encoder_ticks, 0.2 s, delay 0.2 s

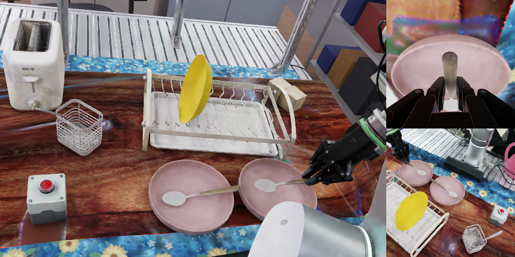R joints -31 -30 -16 102 30 16 -148, 354 -310 75, 1 49 -87, -100 3 0, 11. Camera -128 232 732, 68 -28 -68, -19 -96 20
1698,1709,1865,3207,2388,2233,360,11

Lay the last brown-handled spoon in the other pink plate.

1710,1696,1865,3210,2380,2253,380,0
